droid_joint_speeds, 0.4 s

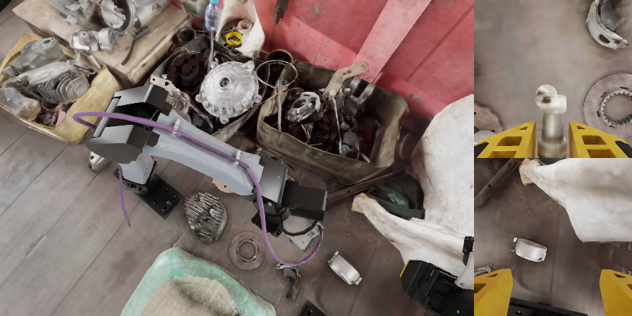R joints -5 52 64 -77 -7 -15, 187 -305 268, 43 9 -90, 21 -98 0, 56. L joints -67 104 70 -42 6 25, 134 -45 104, 0 -27 -96, -100 4 -1, 19. Camera -9 -28 772, 30 24 -92, 62 -78 0

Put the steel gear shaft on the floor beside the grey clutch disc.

[0.00, 0.00, 0.00, 0.00, 0.00, 0.00, 0.38, -0.04, 0.17, -0.23, 0.41, -0.02, -0.08, 1.00]
